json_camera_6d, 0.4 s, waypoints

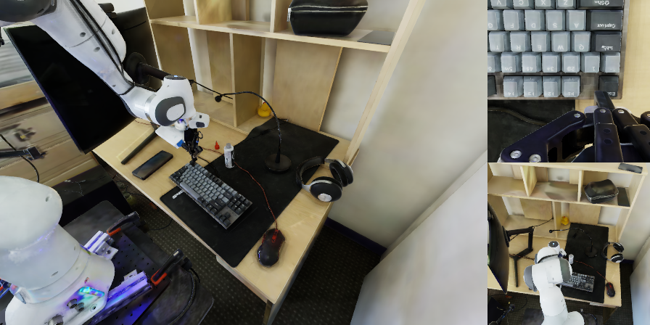R -216 -17 870, 1 76 66, -73 -44 52, 0. Camera 617, -2 -75 -66
{"arm": {"position": [-0.216, -0.017, 0.870], "rotation": [-0.679, 0.488, -0.549, -0.734, -0.438, 0.519], "gripper": 0.000}}

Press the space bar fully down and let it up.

{"arm": {"position": [-0.213, 0.057, 0.767], "rotation": [-0.674, 0.488, -0.555, -0.738, -0.440, 0.511], "gripper": 0.000}}
